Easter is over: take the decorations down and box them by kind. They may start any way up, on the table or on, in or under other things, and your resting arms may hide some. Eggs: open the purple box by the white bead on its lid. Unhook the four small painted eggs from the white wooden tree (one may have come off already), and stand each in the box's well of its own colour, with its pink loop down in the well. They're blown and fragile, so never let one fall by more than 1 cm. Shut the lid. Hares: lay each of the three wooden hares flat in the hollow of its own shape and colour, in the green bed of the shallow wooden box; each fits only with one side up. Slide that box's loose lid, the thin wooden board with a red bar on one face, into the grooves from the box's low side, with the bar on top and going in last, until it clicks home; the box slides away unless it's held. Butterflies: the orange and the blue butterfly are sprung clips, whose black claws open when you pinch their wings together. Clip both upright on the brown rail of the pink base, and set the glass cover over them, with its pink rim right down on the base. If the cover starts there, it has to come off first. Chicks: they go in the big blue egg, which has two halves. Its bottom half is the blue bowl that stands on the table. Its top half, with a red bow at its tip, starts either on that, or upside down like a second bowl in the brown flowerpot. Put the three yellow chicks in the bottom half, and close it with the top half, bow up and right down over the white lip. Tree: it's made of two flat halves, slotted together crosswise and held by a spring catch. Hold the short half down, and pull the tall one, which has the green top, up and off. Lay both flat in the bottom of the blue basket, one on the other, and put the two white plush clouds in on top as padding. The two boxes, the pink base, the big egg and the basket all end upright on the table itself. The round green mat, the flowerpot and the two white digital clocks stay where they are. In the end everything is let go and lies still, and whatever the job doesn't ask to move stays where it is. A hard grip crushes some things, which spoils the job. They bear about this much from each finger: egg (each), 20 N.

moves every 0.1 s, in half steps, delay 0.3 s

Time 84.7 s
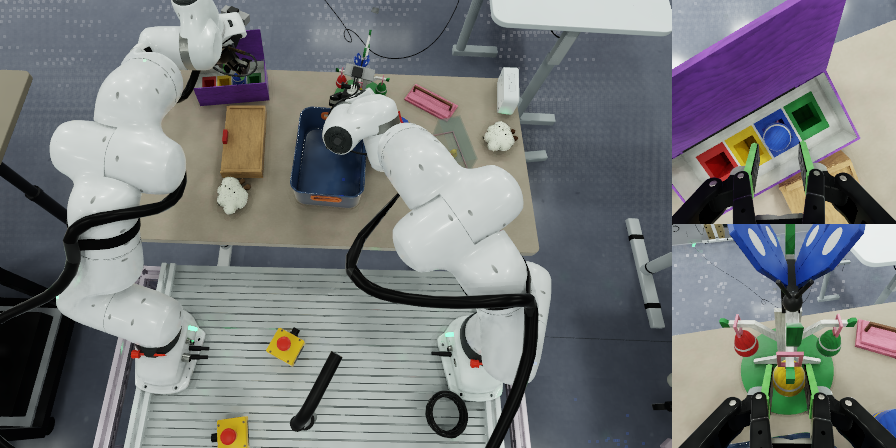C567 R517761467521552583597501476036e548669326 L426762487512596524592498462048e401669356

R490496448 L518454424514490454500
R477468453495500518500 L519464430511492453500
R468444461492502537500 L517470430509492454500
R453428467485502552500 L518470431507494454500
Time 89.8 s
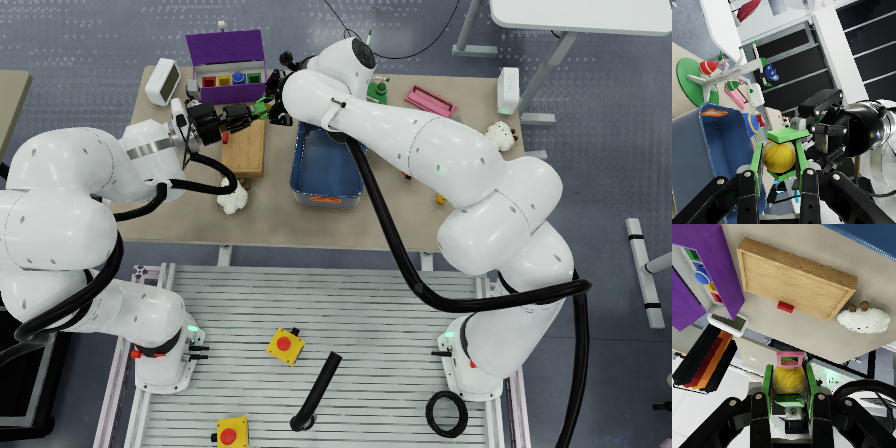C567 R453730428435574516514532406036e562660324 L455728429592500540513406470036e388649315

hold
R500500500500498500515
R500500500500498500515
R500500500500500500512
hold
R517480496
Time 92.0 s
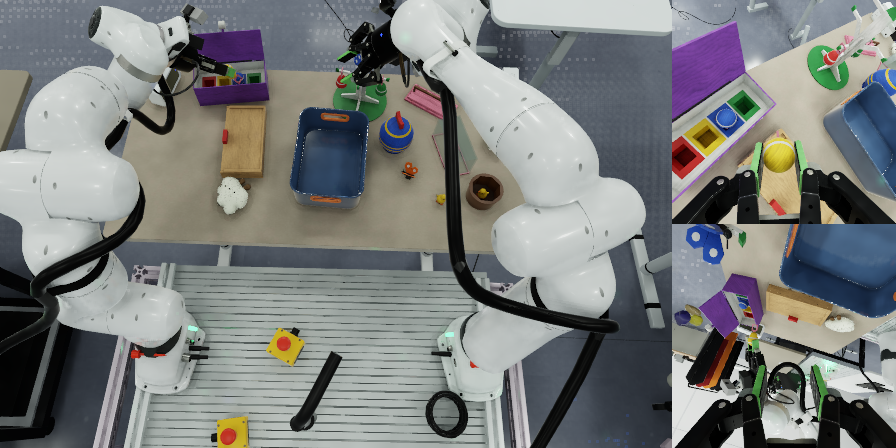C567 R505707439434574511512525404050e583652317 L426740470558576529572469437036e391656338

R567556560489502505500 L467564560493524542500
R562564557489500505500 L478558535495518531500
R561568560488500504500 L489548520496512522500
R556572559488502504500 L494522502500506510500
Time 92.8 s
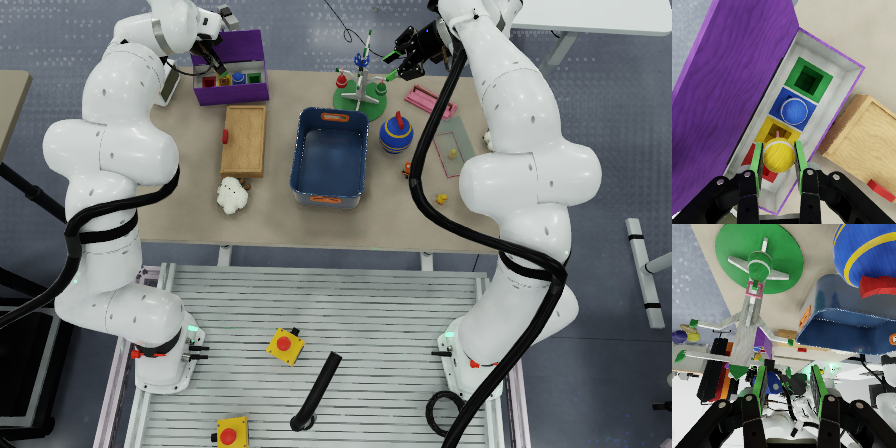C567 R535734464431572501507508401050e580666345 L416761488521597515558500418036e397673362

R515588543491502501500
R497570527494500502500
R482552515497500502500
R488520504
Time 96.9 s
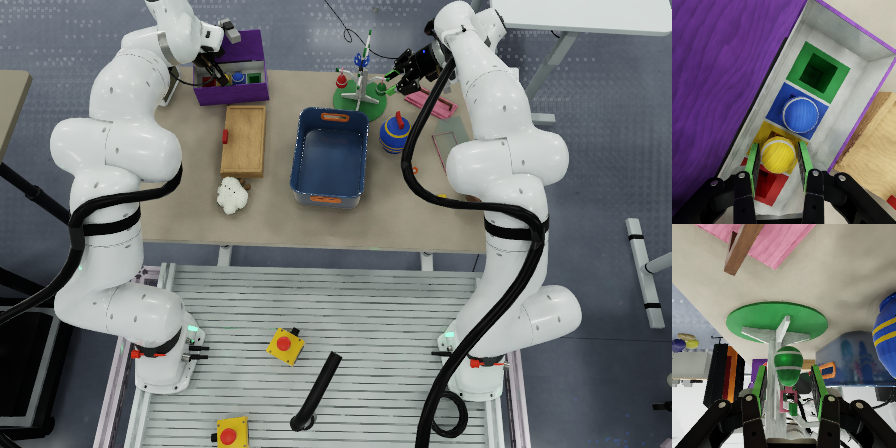C567 R538765476428569496506500400050e581686364 L415773488522597511557496418044e397677366

hold
hold
hold
hold
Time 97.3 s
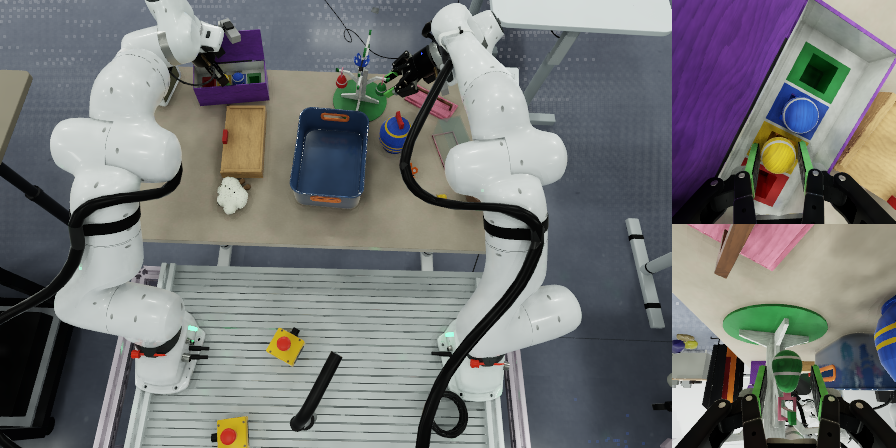C567 R537766476428569496506500400050e580687364 L415773488522597511557496418044e397677366

hold
hold
hold
hold
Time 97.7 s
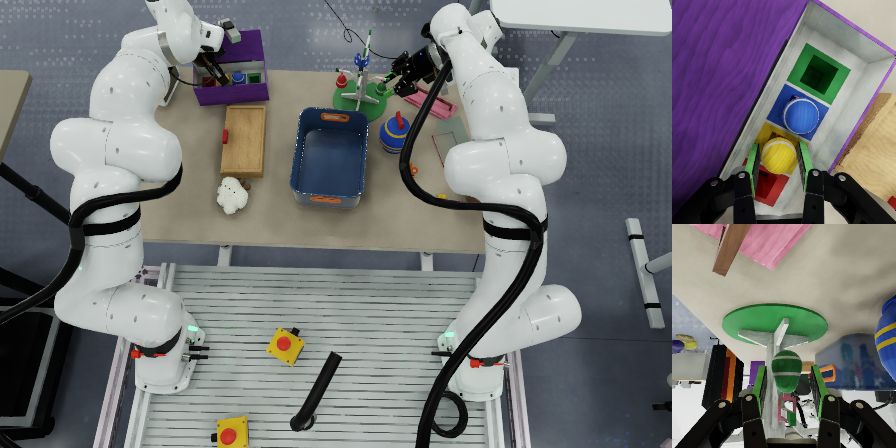C567 R537766476428569495506500400050e580687364 L415773488522597511557497418044e397677366

hold
R494510502 L496478501
R487520506 L493458500
R482522505 L490448497
R482516503 L489460495
R492504499 L493484497
L497496500
hold
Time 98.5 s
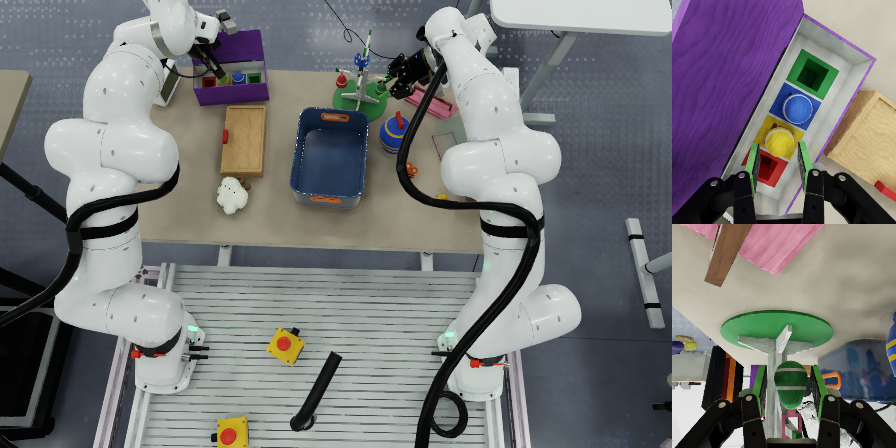C567 R534770477428570495506499400050e579689365 L414765488522597511557497418044e396675364

hold
hold
hold
hold
R500500500502500499486
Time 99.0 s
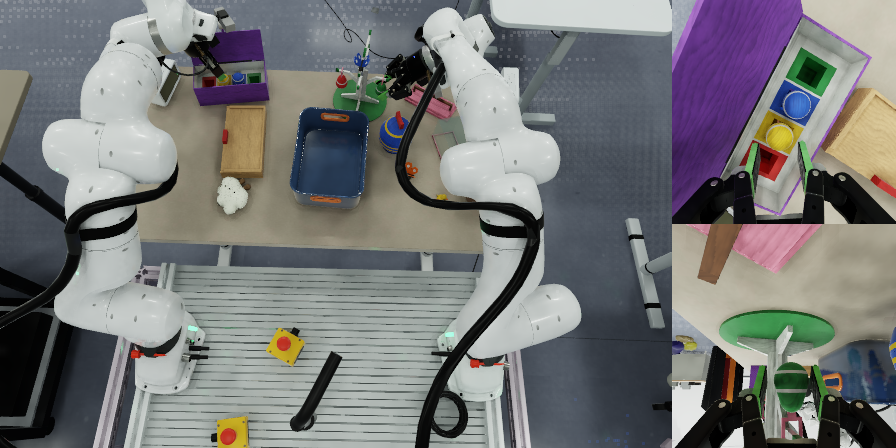C567 R533770477428570495506499400050e579689365 L413763488522597511557496418044e396674364

R500500500502500499486
R502500499500500500489
R502500499
hold
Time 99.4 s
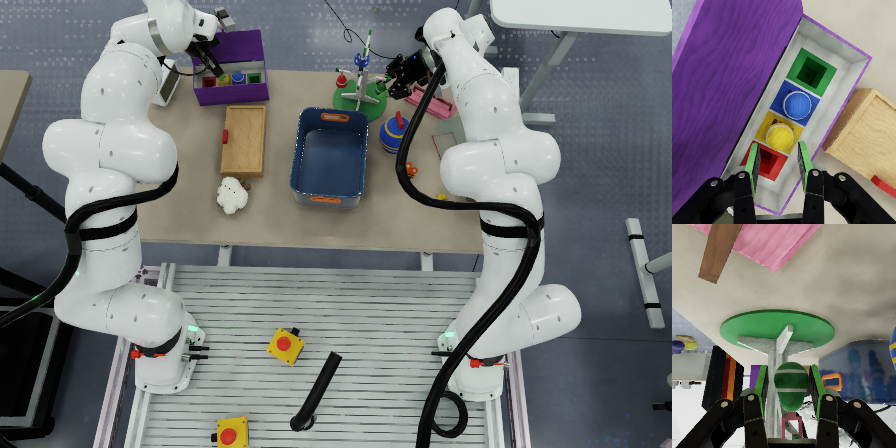C567 R533770477428570496506500400042e579689365 L413763488522597511557497418044e396675364

hold
hold
hold
hold
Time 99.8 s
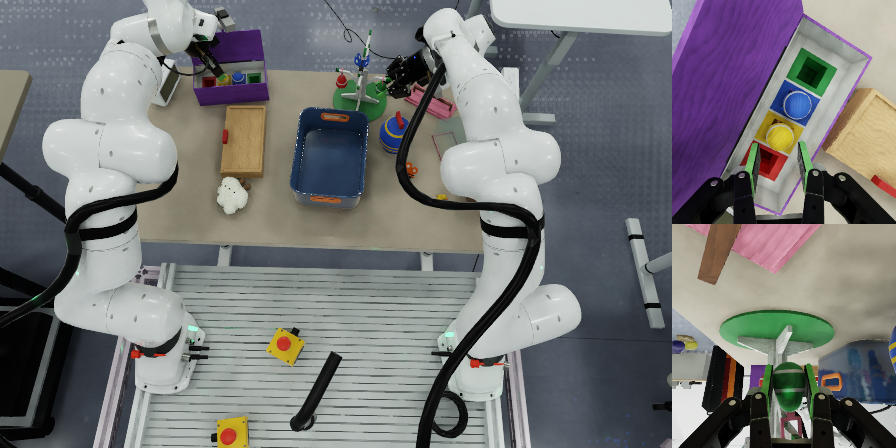C567 R533770477428569496506500400037e579689365 L413763488522597511557497418044e396675364

R500500500500500500508
R500500500500500500508
R500500500500500500506
hold
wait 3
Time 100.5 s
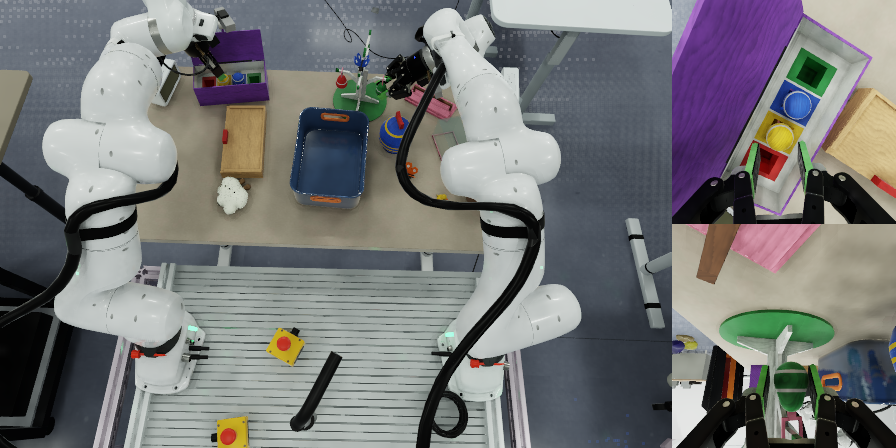C567 R533770476428569496506500400045e579689365 L413763488522597511557497418044e396675364

hold
R500500500500500500492
R500500500500500500492
R500500500500500500494
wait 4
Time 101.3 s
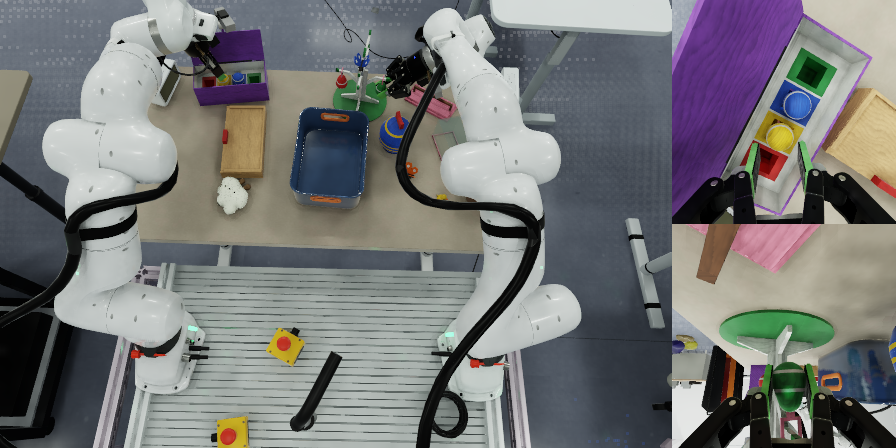C567 R533770476428569496506500400036e579689365 L413763488522597511557497418044e396674364

hold
R500494500 L518484487496494491506
R499488498 L536468475490490482506
R509488496 L562456456482486471505
R521494492 L578458448477482464500
R540494487503498500500 L590464447472478461500
R550488484507494500500 L591466446468478459500
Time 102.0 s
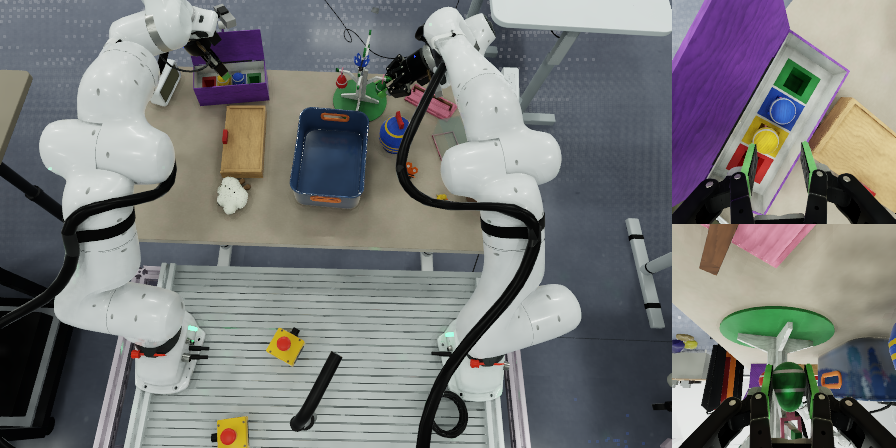C567 R533769476428569496506500400036e579688364 L419759484530595507561487422050e395673363

R559462476522484499500 L593464444463480458500
R560442470534474500500 L591464446461480459500
R550428460543466502500 L591466446458480461500
R539430455547462501500 L592468447457482459500
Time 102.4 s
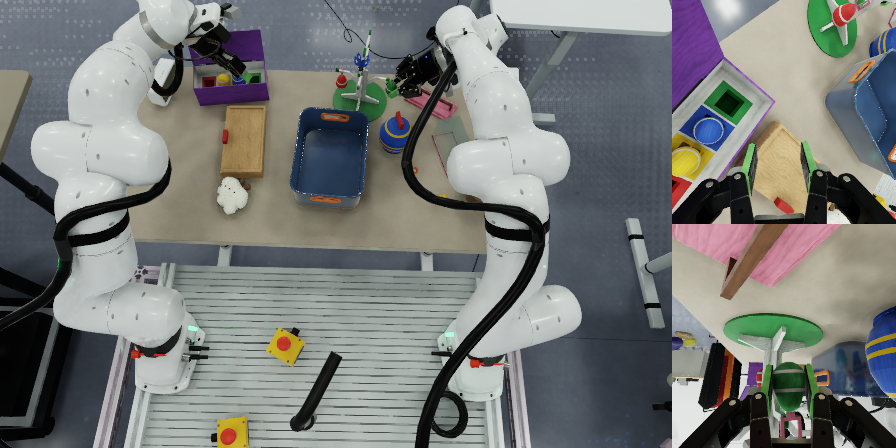C567 R542766474428570497510506401036e582684362 L438751473556583494563453439050e393671361

R513438452549462500500 L591468446455486461500
R492442450550464499500 L591468448452488463500
R471454452551464496500 L594468449451492466500
R461462454551464496500 L595468450454494466500
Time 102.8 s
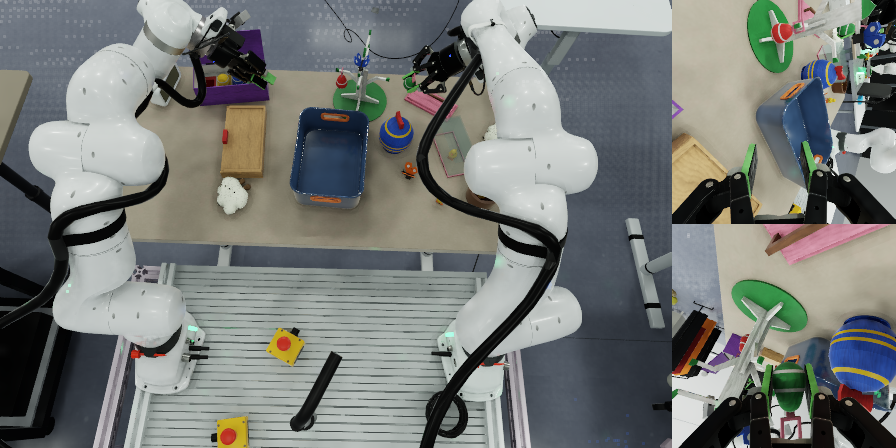C567 R552751467428569501535537414036e585672353 L458744461579558480551420468050e392671361

R451470458551462496500 L589472452459496473500
R450472460551462496500 L584474453461498476500
R445478463551464493500 L570480463470500482500
R440480464550464492500 L555490474480500485500
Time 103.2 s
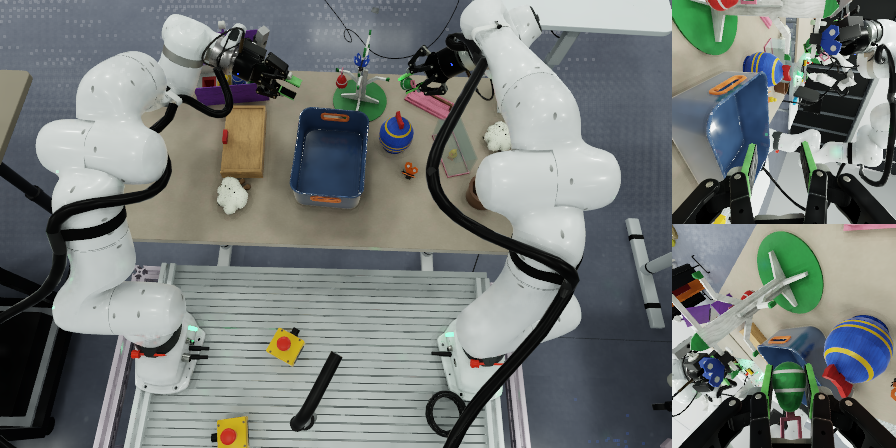C567 R545741457428569507556564447036e585662340 L477737449591528469530405502050e393674363

R437486466550464492500 L523496491491500494500
R438486468550464492500 L506498498
R435490470550466492500 L495498503
R428490470550464492500
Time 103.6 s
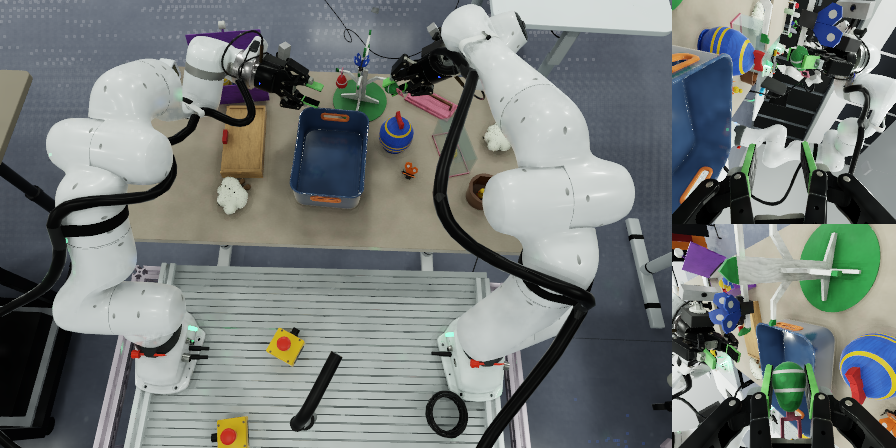C567 R533735450429569512569572493036e584656329 L491734442593510465518404521050e395675365

R424496472551464489500
R424498475551466489500
R419506479548468488500
R416512481545468488500
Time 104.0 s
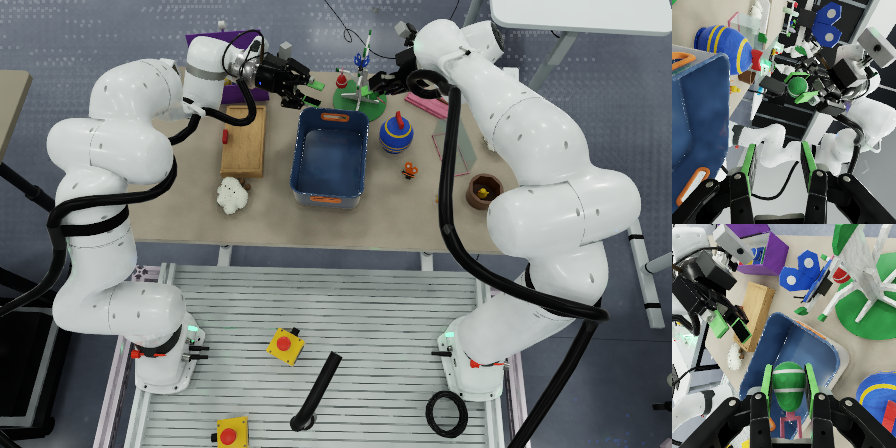C567 R518733444429568518569561539036e583653322 L491733442593510464518404521050e395675365

R433524496536474489500
R449528507529482492500
R477518509515490497500
R491502504
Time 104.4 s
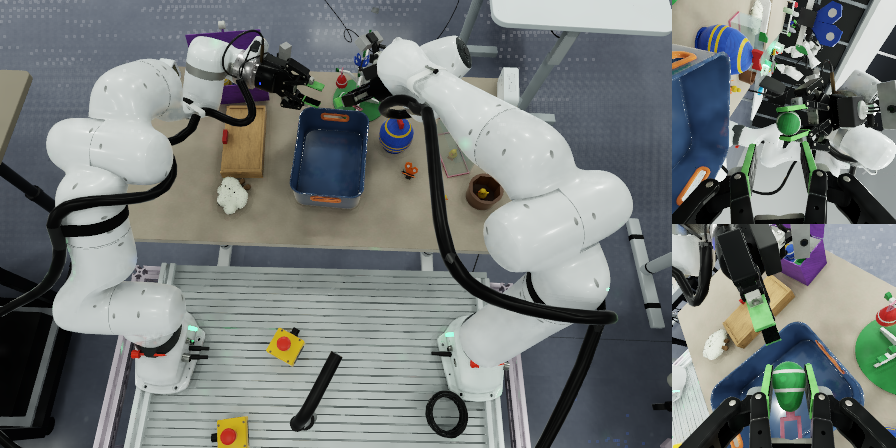C567 R501734439430568523559536573036e580653319 L491733442593510464519404521050e395675365

R501494502
hold
hold
hold
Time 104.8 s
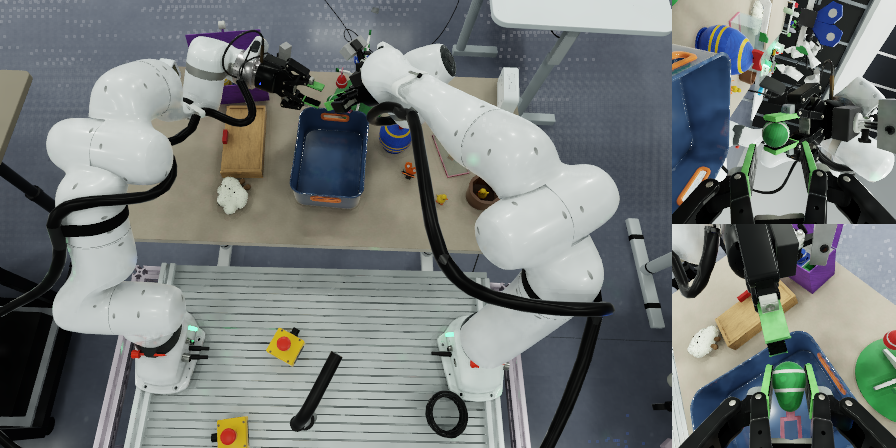C567 R497737440430567525555527579036e578654321 L491733442593510465519404521050e395675365

hold
L518506495504496499500
L535510490508492501500
L544510486506494501500
L535504487
L521504495
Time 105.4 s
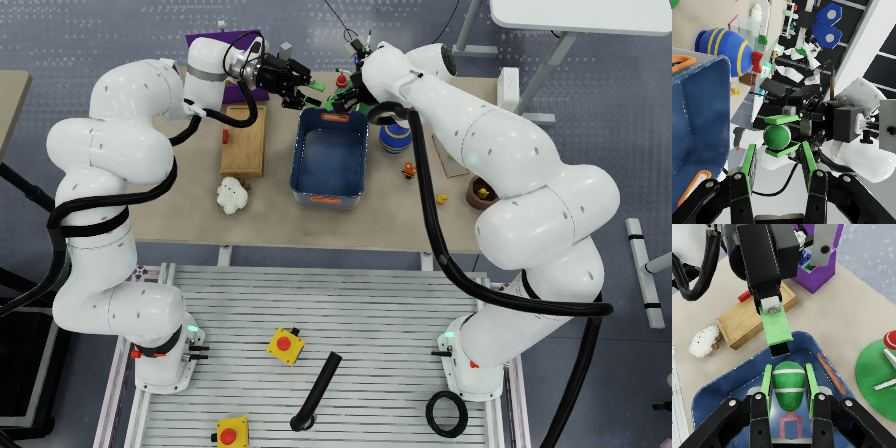C567 R497737440430567525554527579036e578654321 L493734442594511467518404520050e395675364

L519504496
L513500498
L504500499
hold
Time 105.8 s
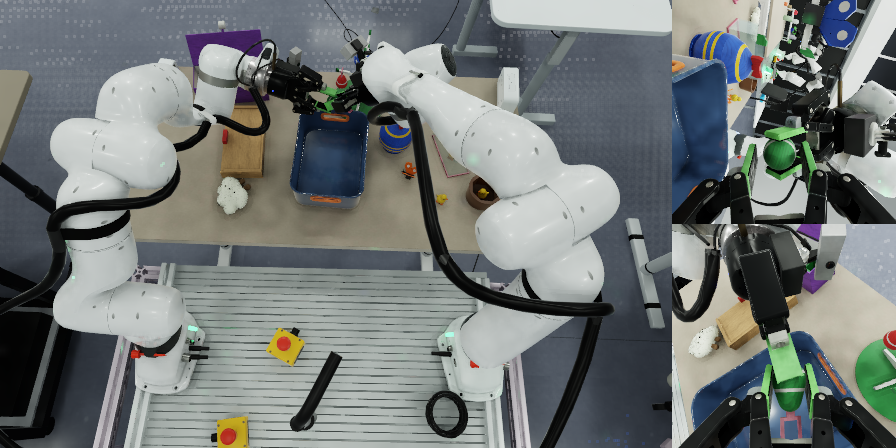C567 R497737440430567525554527579036e578654321 L499735440594512468518403518050e398673362

hold
hold
hold
hold
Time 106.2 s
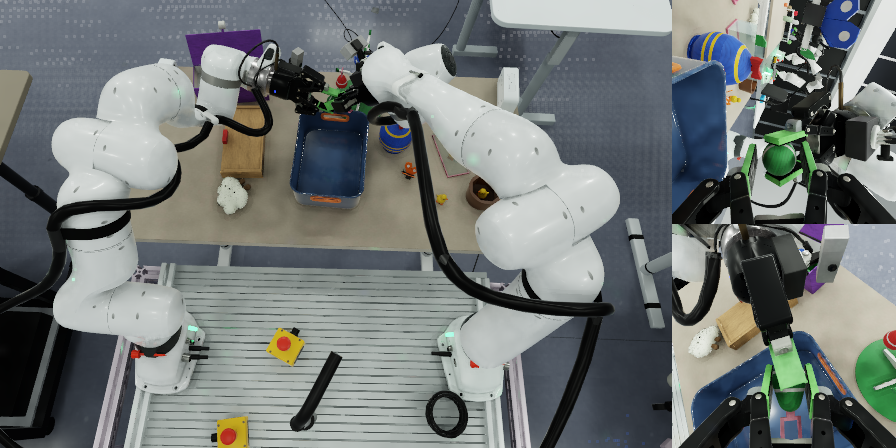C567 R497737440430567525554527579036e578654321 L501736439594512469518403518050e398673362

hold
L500500500500500500485
L500500500501500502485
L500500500501500502489
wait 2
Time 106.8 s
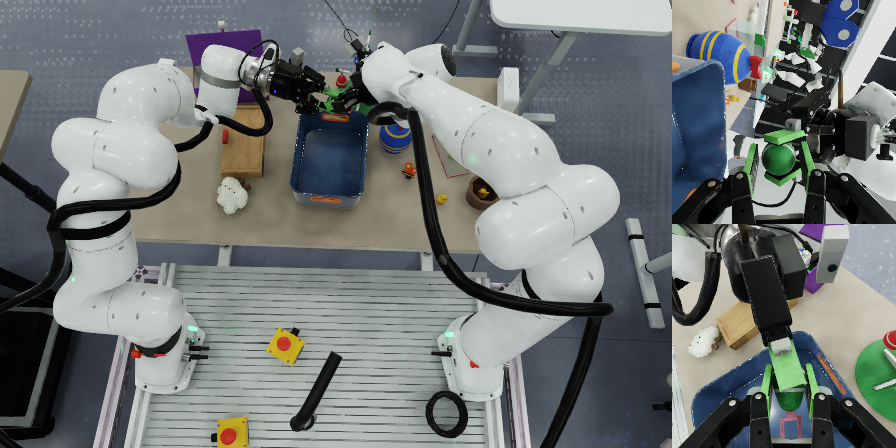C567 R497737440430567525554527579036e578654321 L501735439594512468518403518042e398673362

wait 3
R498502501500500500525
R497504502500500500525
R497504502500500500522
R498502501500502500513
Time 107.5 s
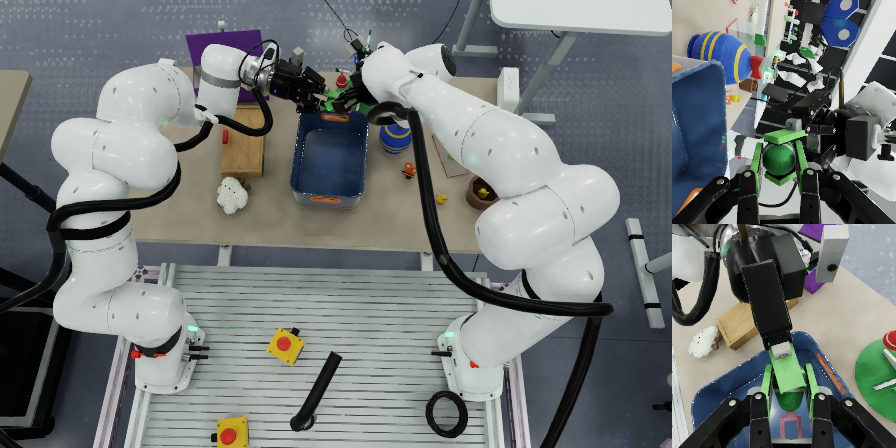C567 R497737440430567525555527579037e578654321 L501735439594512468518403518036e398673362

R517482496
R534466489
R549454480 L475498510506498505500
R551458479496500498500 L452496522514496510500
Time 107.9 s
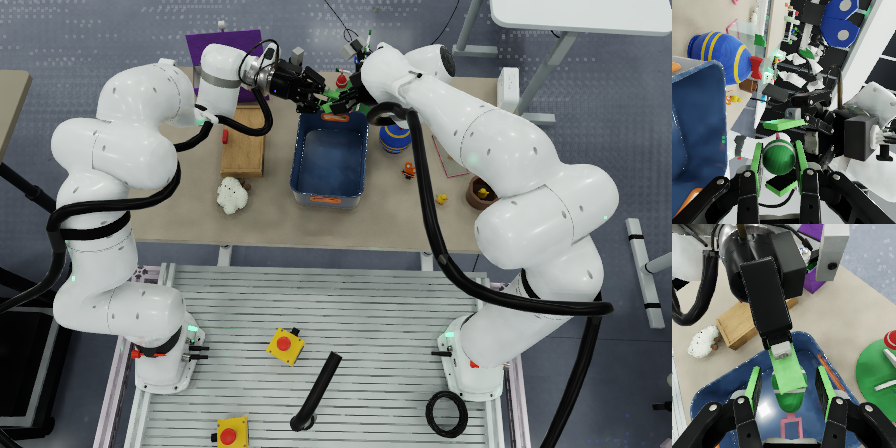C567 R497738440430567526555527579061e578653320 L501735439594512469519403518036e398673362

R539468500486514490500 L424494539525496519500
R528472519477526484500 L416500544531496527500
R516478533475532478500 L415504557537498532500
R515482538476532480500 L416506561540498536500
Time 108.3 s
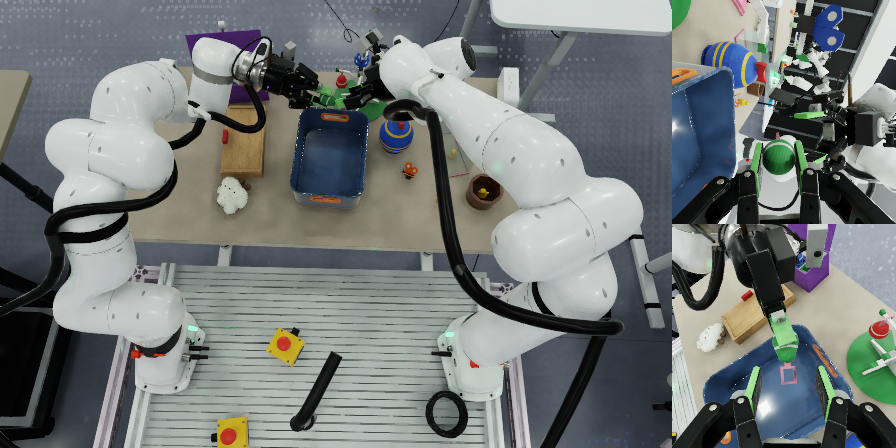C567 R506729438431568526557528577061e582651315 L494735443594520472524403511036e397671360

R514486541478534479500 L419512569542500539500
R514484541478536479500 L422514570544502542500
R513484542478542476500 L425516570541506544500
R515484546481544477500 L426518572539508546500
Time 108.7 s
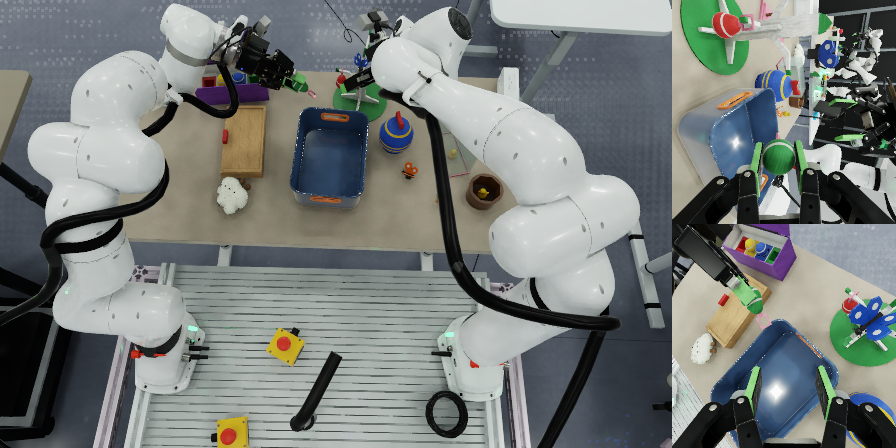C567 R509724444447580528577531556061e581652317 L475736455586548483546413485036e395667356

R516486550484548474500 L427526573537510545500
R515486553483552473500 L428530575535510546500
R514488558486554473500 L430540574532512549500
R514488561490552472500 L431546573529512548500
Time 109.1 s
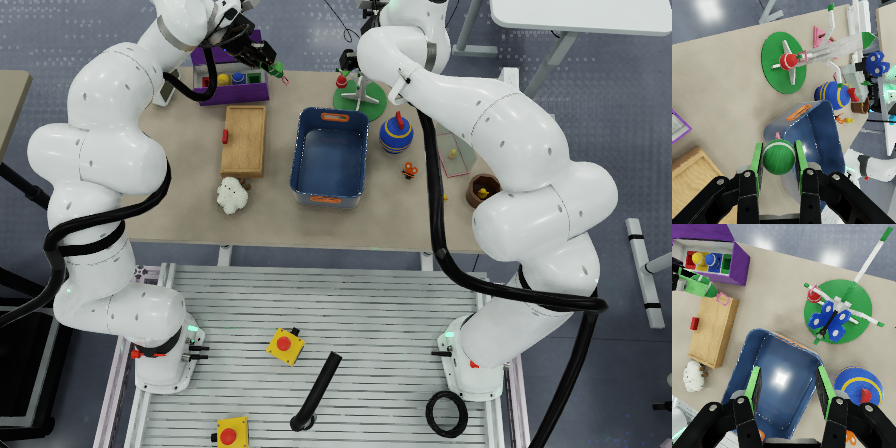C567 R512721452469591528594524525061e576656325 L459739470565576500569441458036e396667355

R514500551494542477500 L443560562525512543500
R506508537497534482500 L452572553522510538500
R507506520499518491500 L472566530515508528500
R505498507 L488556514509506520500
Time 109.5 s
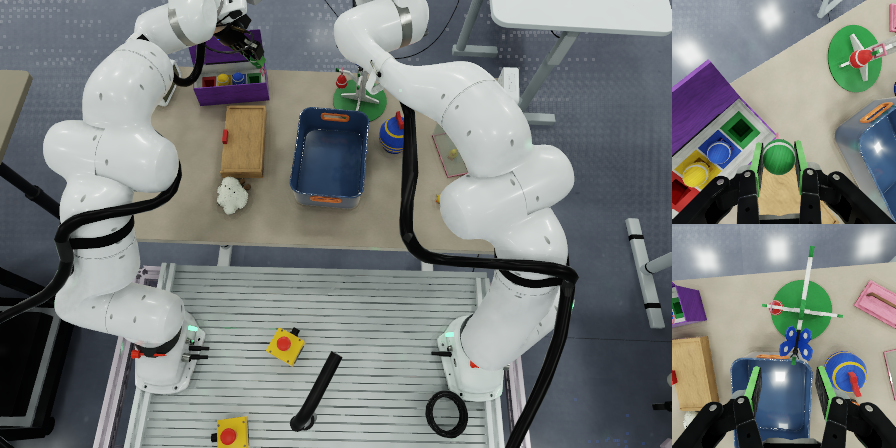C567 R515720464496596526599508487061e567664337 L444747485536592515579479442036e400670359

R503492498 L495526503504502509500
R503498498 L497508502
R502500499 L497498502
hold
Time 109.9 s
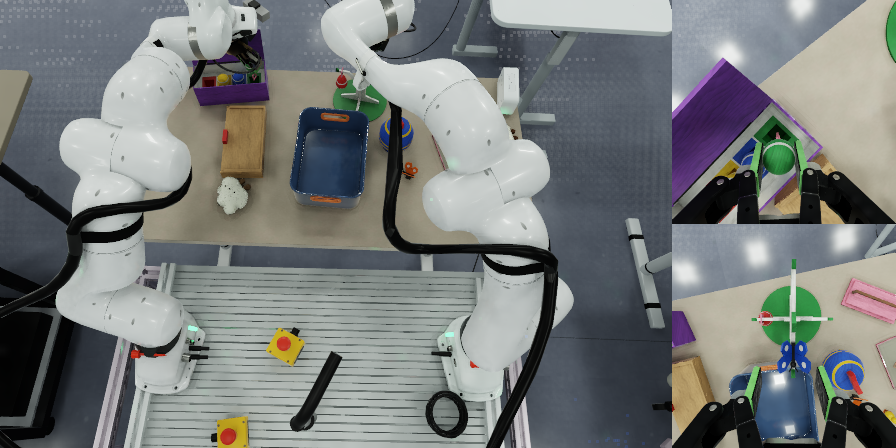C567 R516721467504597525597502476061e563671344 L439760491519596522577499436036e403674362

hold
hold
hold
hold
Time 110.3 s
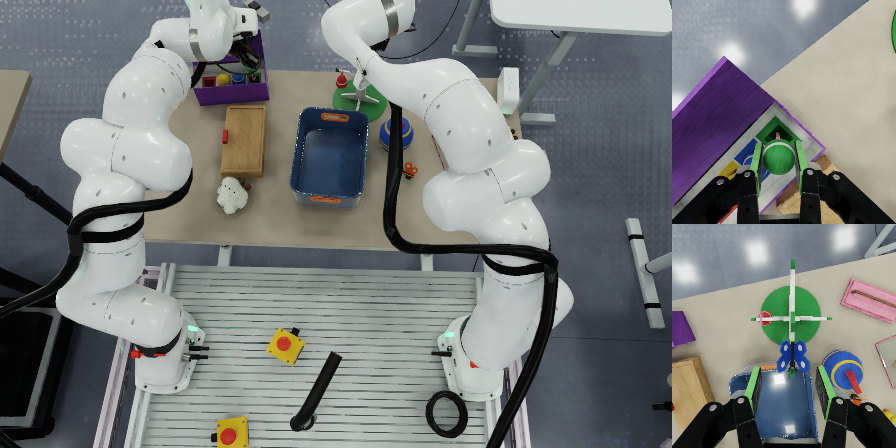C567 R516721467505597525597502476061e563671343 L438760491519596523577500437036e404674362

L500512500497502502500
L498526501495502506500
L498534504496502505500
L500530503
L500528500
L500528500
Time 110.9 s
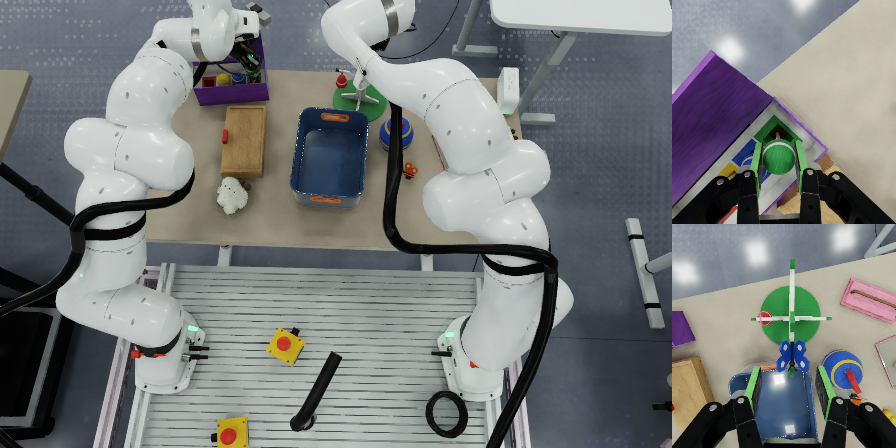C567 R516721467505597525597502476061e563671343 L438764491517596520577500436036e404676363

L501532502
L501530502
L500516500
hold
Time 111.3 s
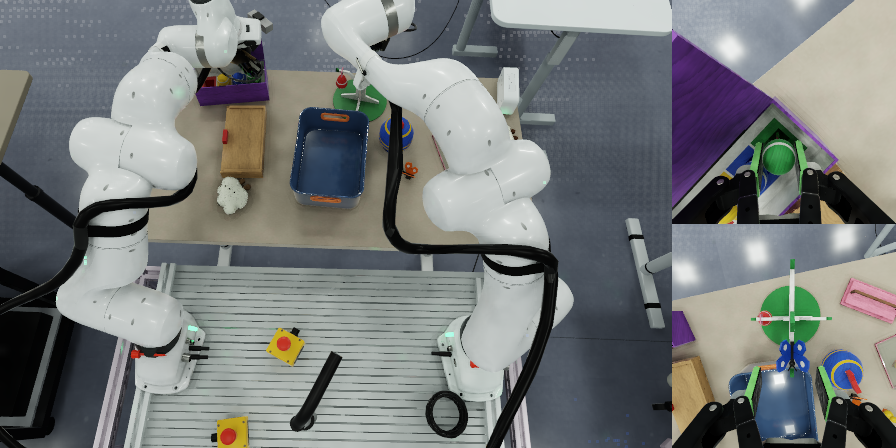C567 R516721467505597525597502476061e563671343 L438770491516597520577500436036e405678365

hold
hold
hold
hold
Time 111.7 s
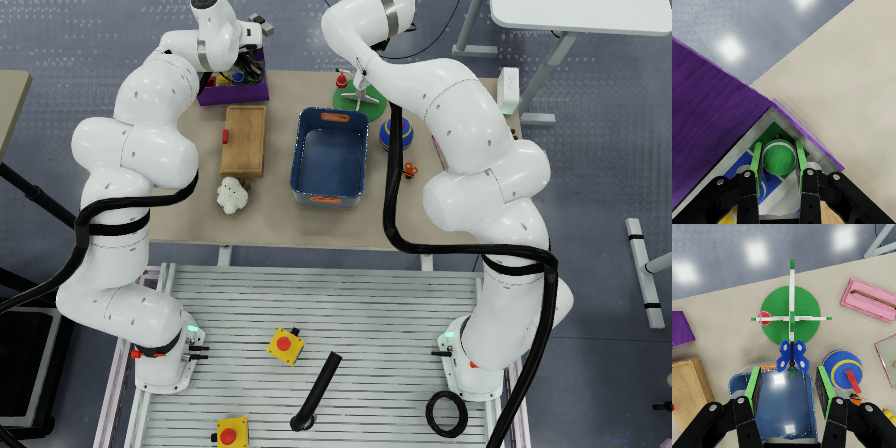C567 R516721467505597525597502476061e563671343 L438773491516597520577500436036e405679366

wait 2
R501482494 L500500500500500500508
R503464490500500497500 L500498500500500500508
R505486494 L498480497500500500506
R508524504502500496500 L497458495
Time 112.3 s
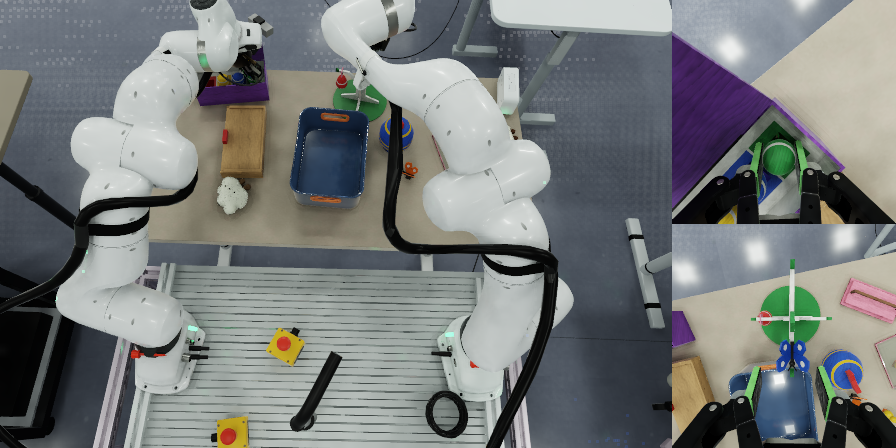C567 R516720467505597525597502476061e563671343 L438773491517597520576500436037e405678365

R505534511 L495448489
R502510506 L493454490
R499492498 L497476495
L499492498
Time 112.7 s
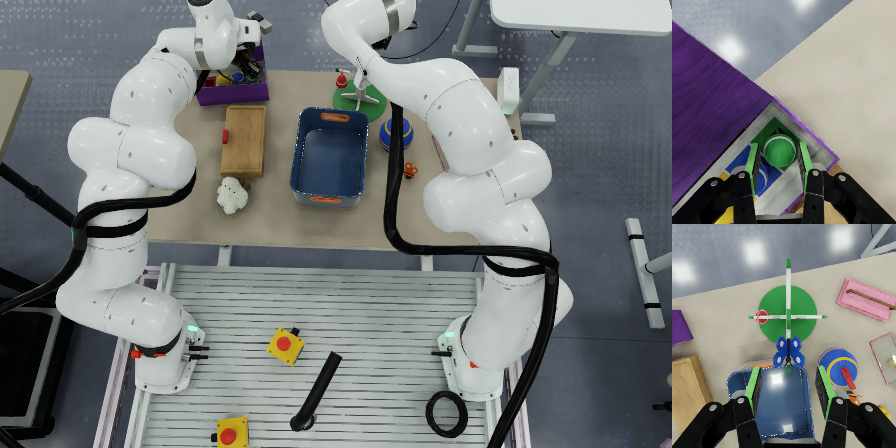C567 R517720466506597525597500476061e563670343 L437769490517596520576500435044e404677364

hold
L501496502
L502492503
L502492503
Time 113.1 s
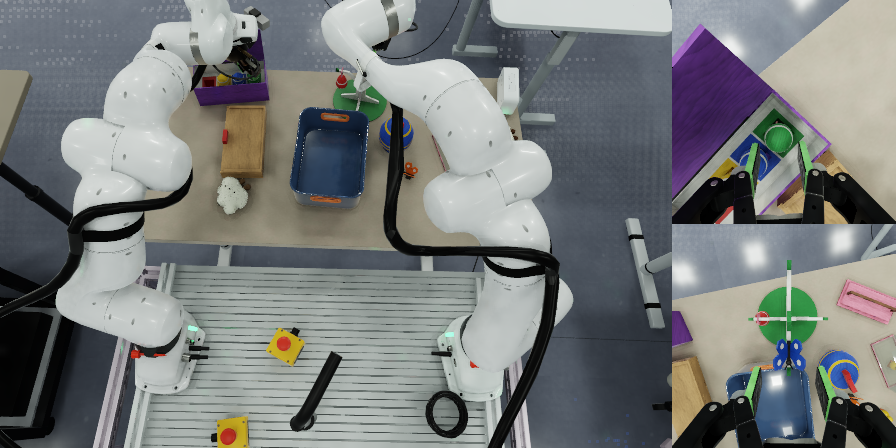C567 R517720466506596526597500476061e563670342 L437765489517597520576500435044e403675362

L501496502
hold
hold
hold
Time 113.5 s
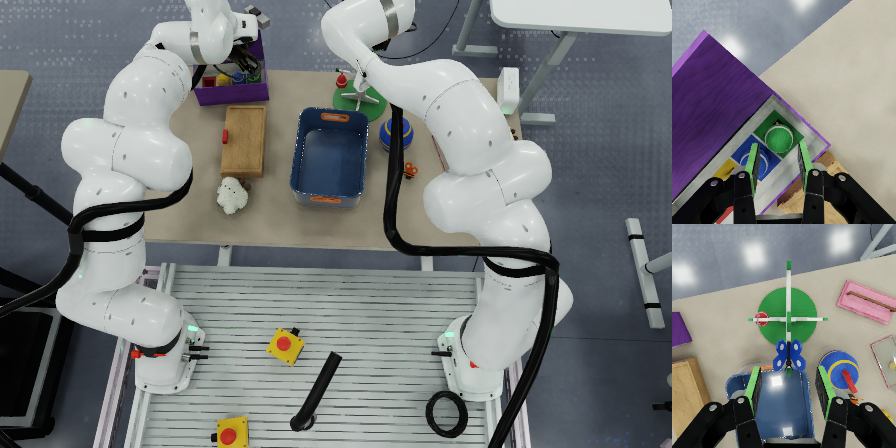C567 R517720467506596526597500476061e563670342 L437764489517597520576500436044e403675362

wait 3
R502520506
R505538511
R505546514
R502538510
R501524504
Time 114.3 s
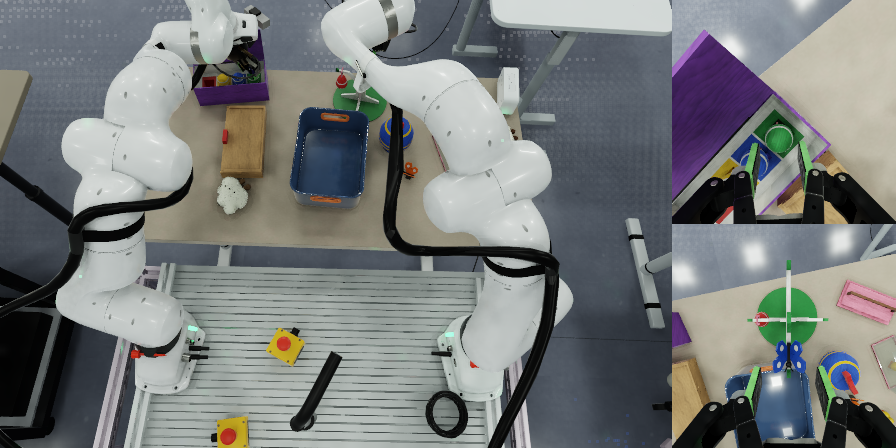C567 R517722467507596526597500476061e563670343 L437764489517597520576500436044e404675362

R502520506
R501510504
hold
hold
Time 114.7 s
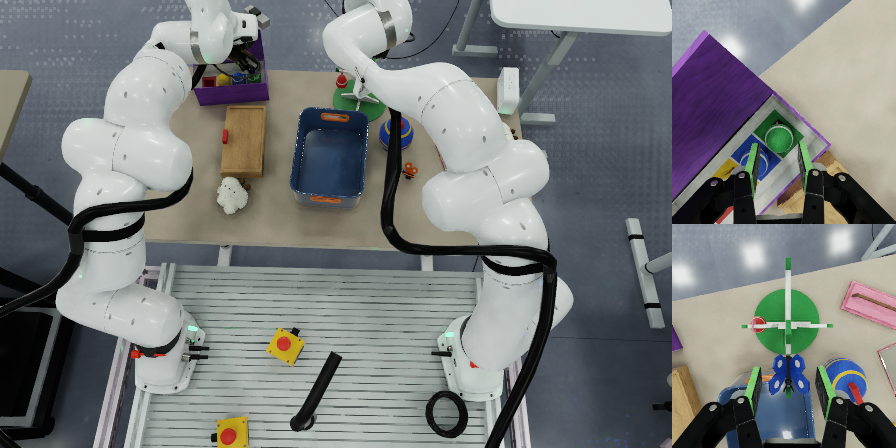C567 R518730469507596526597500476061e563671344 L437764489517597520576500436044e404675362

hold
hold
hold
hold
